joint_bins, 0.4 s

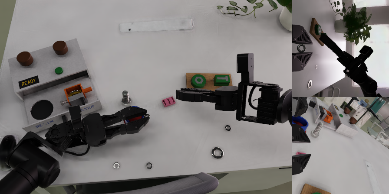R joints -53 -64 75 -103 -103 18 6, 510 -107 85, 43 75 -51, 47 -67 -58, 25. L joints -28 45 -57 -81 45 -21 -42, 442 20 87, 25 -96 -9, -97 -25 0, 18. Camera 147 37 767, 47 -4 -88, -8 -100 0

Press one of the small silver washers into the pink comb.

164 128 108 101 90 97 105 34 128 128 128 128 128 128 128 0
